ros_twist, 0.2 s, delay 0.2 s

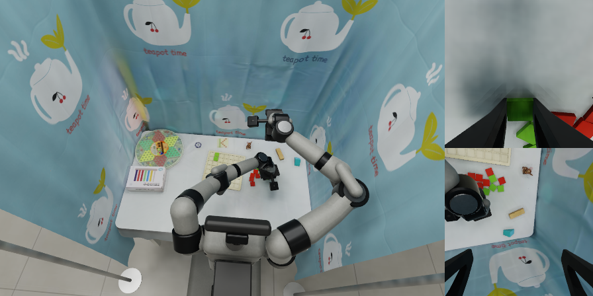R 474 -134 418, 31 0 -95, 95 2 31, 89. L 435 -182 12, 0 0 -100, -26 97 0, 24. Camera -185 45 1314, 52 2 -85, 8 -100 2

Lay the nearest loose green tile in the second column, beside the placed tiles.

right_twist: {linear: {x: 0.000, y: 0.000, z: 0.000}, angular: {x: 0.00, y: 0.00, z: 0.00}}
right_gripper: {position: 0.089}
left_twist: {linear: {x: 0.007, y: 0.003, z: 0.009}, angular: {x: 0.00, y: -0.03, z: 0.01}}
left_gripper: {position: 0.019}
